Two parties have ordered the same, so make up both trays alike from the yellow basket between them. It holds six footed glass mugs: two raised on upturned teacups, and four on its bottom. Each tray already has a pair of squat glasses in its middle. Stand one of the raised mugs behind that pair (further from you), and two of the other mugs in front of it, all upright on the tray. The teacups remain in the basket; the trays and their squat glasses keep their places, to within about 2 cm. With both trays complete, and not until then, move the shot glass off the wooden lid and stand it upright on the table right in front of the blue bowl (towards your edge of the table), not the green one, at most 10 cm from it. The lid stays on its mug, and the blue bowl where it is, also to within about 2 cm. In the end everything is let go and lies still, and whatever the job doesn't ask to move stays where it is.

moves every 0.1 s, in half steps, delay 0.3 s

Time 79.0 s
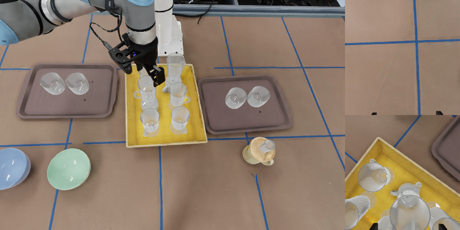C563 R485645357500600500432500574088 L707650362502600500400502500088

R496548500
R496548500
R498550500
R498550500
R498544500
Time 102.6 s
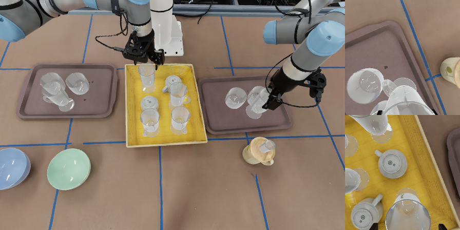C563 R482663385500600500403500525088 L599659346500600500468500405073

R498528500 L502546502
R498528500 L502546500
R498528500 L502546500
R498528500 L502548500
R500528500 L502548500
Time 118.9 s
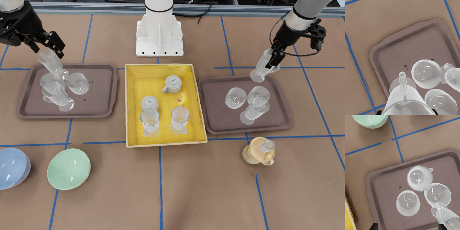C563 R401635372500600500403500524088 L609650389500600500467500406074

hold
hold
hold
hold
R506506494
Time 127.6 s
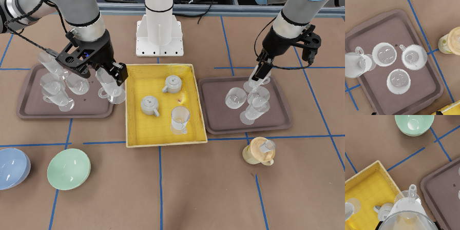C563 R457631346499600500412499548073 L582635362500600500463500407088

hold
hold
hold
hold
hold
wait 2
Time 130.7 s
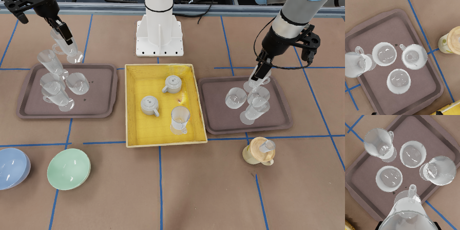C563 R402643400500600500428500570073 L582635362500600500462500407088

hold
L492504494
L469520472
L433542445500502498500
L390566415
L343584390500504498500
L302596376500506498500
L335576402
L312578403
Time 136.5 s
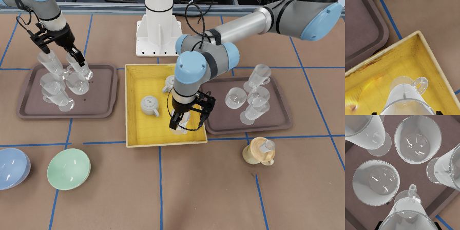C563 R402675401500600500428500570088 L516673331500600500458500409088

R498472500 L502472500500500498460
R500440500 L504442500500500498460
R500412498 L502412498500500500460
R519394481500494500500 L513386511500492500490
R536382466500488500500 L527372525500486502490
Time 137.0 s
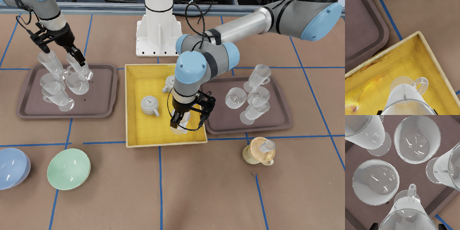C563 R402673401500600500428500570088 L516672332500600500457500410074

R559386445500478500500 L552376547500478502490
R578392430500472500500 L573386564500470500490
R588398420500468500500 L588396576500464500490
R596402413500464500500 L596402585500460500490
R598404411500464500500 L600404589500458500490
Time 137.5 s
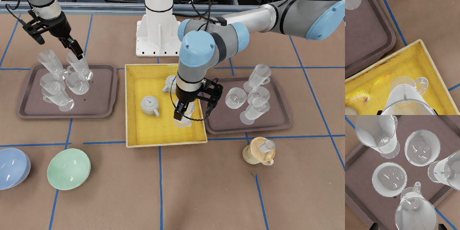C563 R407658396500600500424500565088 L520655336500600500463500407074

R601404409500462500500 L602406591500458500490
R576428430500472500500 L579428568500468500490
R550450452500480500500 L554450547500478500490
R527470471500490500500 L531470526500486500490
R513484485 L515482513500492500490
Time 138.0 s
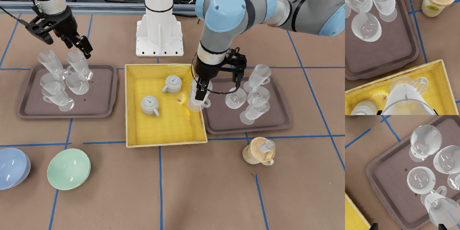C563 R422644383500600500413500550088 L535642348500600500483500402074

R506492492 L508490504
R502496496 L504494502
hold
hold
hold
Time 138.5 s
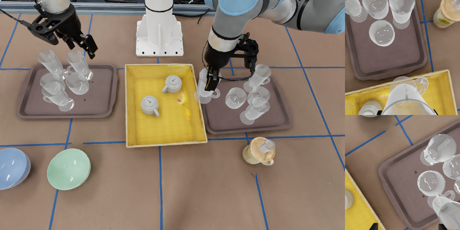C563 R425641380500600500411500546088 L539638352500600501489501401074

L498502498
L498502498
L498502498
hold
hold
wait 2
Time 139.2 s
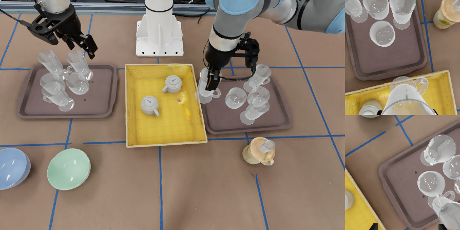C563 R425641380500600500411499546088 L539638352500600500489501401074

hold
L510506506
L537524526500494500490
L578546552500486500490
L622564586500478500490
L658572618500470500490
L681566643500466500490
L689552657500464500490
L679532657500464500490
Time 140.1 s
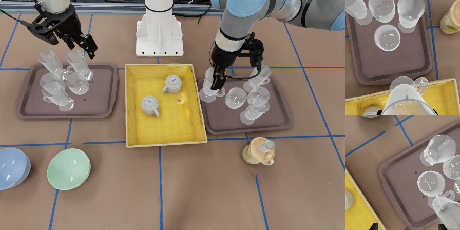C563 R425641380500600500411500546088 L552645360500600500497500400074

L653514644498468500490
L615500612498474500490
L574496576500484500490
L542494544500490500490
L523496525
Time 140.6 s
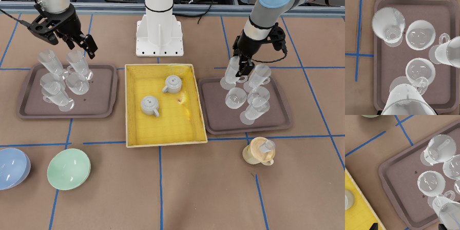C563 R425641380500600500411500546088 L576650381500600500514500401074

L511498513
L506498506
L502498504
hold
hold
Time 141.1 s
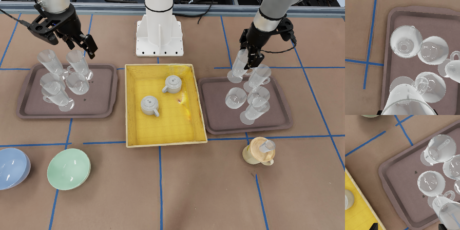C563 R425641380500600500411500546088 L580650385500600500517500401074

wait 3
L500512500
L500522500
L500532500
L502540500
L502544500
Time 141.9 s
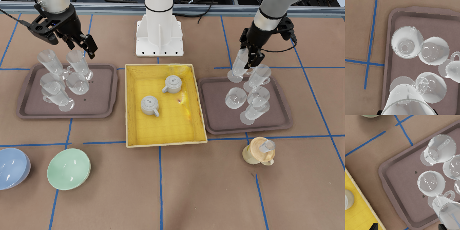C563 R425641380500600500411500546088 L580650386500600500517500401074

L502544500
L502546500
L502546500
L502546500
L502546498
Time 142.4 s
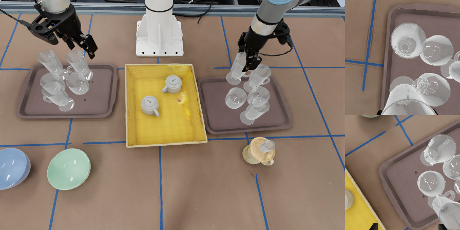C563 R425641380500600500411500546088 L580655386500600500517500401074

L502546498
L502546498
L502546500
L500546500
L500544500
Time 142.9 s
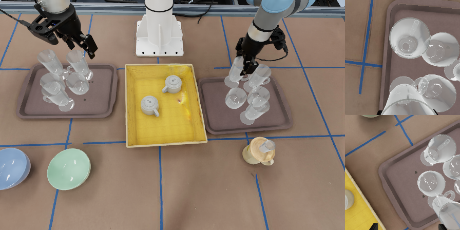C563 R425641380500600500411500546088 L580662386500600500517500401074

L500544500
L502544500
L502546500
L502542498
L502538498
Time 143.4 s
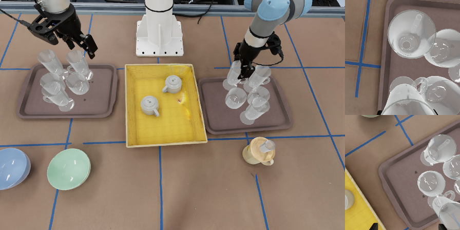C563 R425641380500600500411500546088 L580668386500600500517500401074

L502530498
L502524500
L502516500500500500514
L502512500500500500514
L502508500500500500514
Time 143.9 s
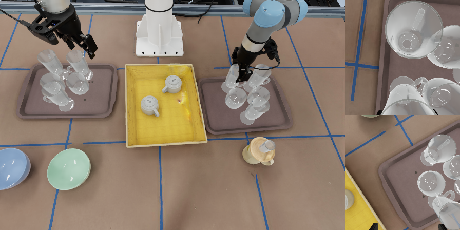C563 R425641380500600500411500546088 L580674386500600500517500401074

L502504500500500500514
L502488500500500500514
L502472500
L502438498
L502408494
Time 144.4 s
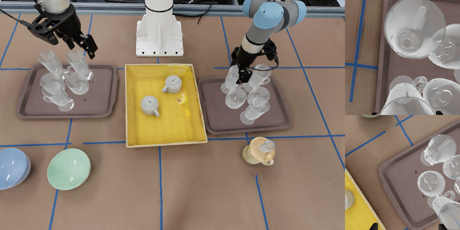C563 R425641380500600500411500546088 L580674386500600500517500401087

L514388469500512500500
L523378443500522500500
L536380414500536500500
L547386392500544500500
L554392378500550502500
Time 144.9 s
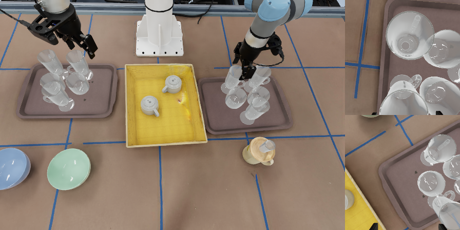C563 R425641380500600500411500546088 L582662383500600500513500401087

L556398371500554502500
L561402367500556500500
L561402365500556500500
L561402365500556500500
L561402363500556500500
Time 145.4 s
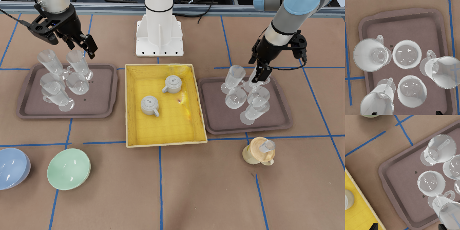C563 R425641380500600500411500546088 L588647367500600500490500400087

L561402363500556500500
L561402363500556502500
L547424396500542502500
L531446429500528502500
L518468459500516500500
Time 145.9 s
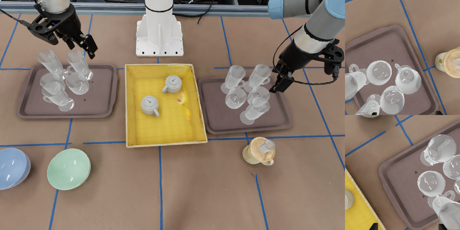C563 R425641380500600500411500546088 L597633347500600500461500408087

L509484478500508500500
L505492488
L502496494
L502498498
hold
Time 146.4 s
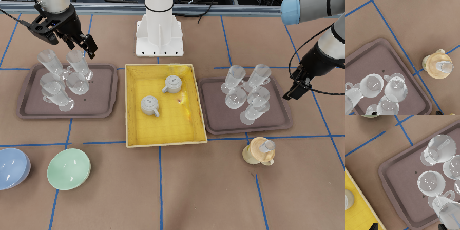C563 R425641380500600500411500546088 L601627338500600500450500413087

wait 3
L500504496500502500500
L499512484500510500500
L496524466500524500500
L493538444500538500500
L488554423500554500500
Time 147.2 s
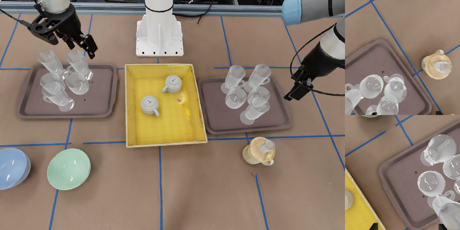C563 R425641380500600500411500546088 L601627338500600500450500414087

L487568405500568500500
L485578393500578500500
L485586387500586500500
L484590385500590500500
L485592387500592500500
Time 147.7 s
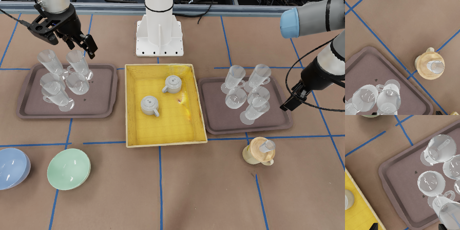C563 R425641380500600500411500546088 L601634327500600500430500429087

L485590393500588500500
L487584403500584500500
L488576417500574500500
L491562433500562500500
L492548452500546500500
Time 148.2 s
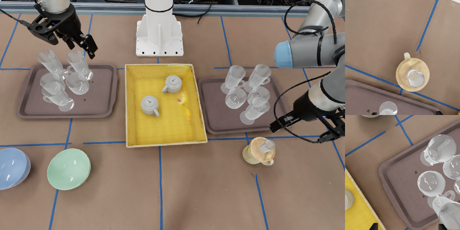C563 R425641380500600500411500546088 L599647310500600500406500467087

L493532470500530500500
L495518484500518500500
L494510492500510500500
L496506496
L496504498
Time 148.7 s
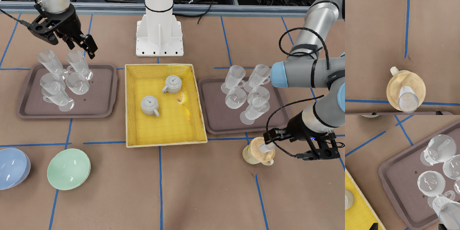C563 R425641380500600500411500546088 L598654302500600500400500493087

L496502500
L496502500
hold
hold
hold
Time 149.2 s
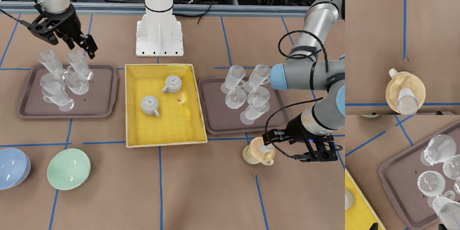C563 R425641380500600500411500546088 L598655302500600500400500495087

hold
hold
L498510502500500500477
L496520502500500500477
L496530504500500500477
L496536504
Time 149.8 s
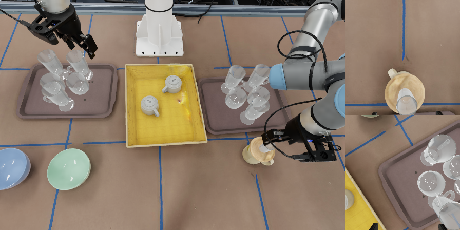C563 R425641380500600500411500546088 L597655302500600500400500495087

L498542504500498500487
L500544504
L502544502
L502546502
L502546502
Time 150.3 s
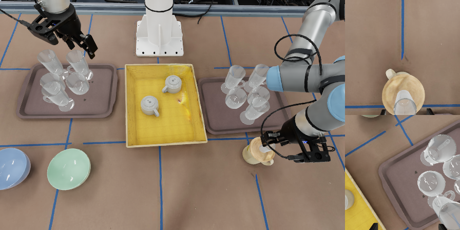C563 R425641380500600500411500546088 L596660302500600500400500495064

L502546502
L504542502
L504536502
L504528502
L504522502
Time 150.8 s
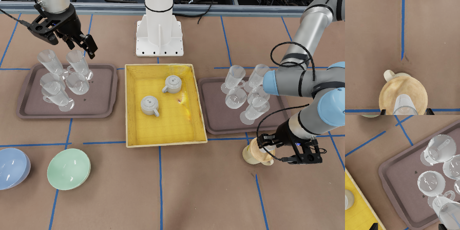C563 R425641380500600500411500546088 L596666302500600500400500495064

L504516502
L504512502
L504508502502500500460
L504504500502500500460
L502502500502500500460
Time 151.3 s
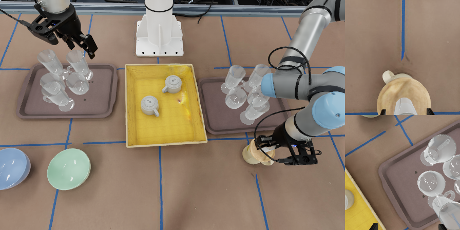C563 R425641380500600500411500546088 L596670302500600500400500495064

hold
L500486500500500500460
L500472500500500500461
L502442500500500500462
L502414498498500500462
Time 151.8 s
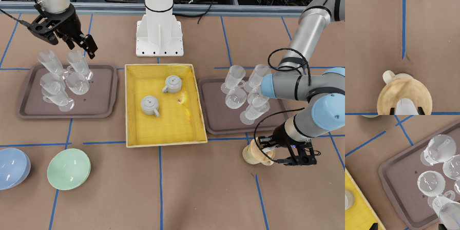C563 R425641380500600500411500546088 L597670302500600501400500495038

L486392505
L469378511
L441382523
L418390532
L400398539
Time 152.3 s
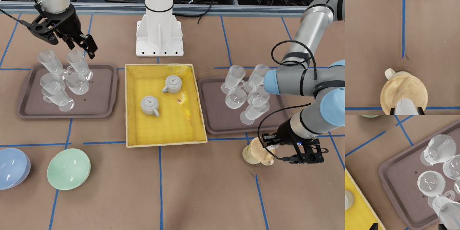C563 R425641380500600500411500546088 L596660303500600501400500495038

L390404545
L412432538
L439454527
L465474516
L482486507
